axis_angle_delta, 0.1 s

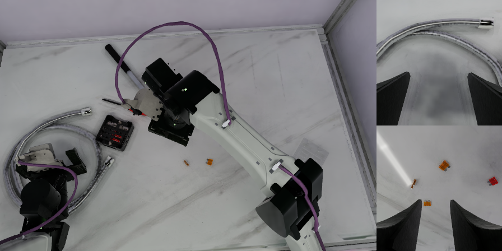R 363 -19 103, 8 22 -97, 91 -41 -2, 42. L 346 329 46, 94 23 -26, 22 -97 -8, 84. Camera 142 -10 763, 34 -4 -94, -8 -100 1

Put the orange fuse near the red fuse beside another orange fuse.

right position: 0.9 1.0 0.3; rotation: 0.35 -0.15 0.93 17.3; gripper: 4.2
left position: 0.0 0.0 0.0; rotation: -0.02 -1.00 0.02 0.1
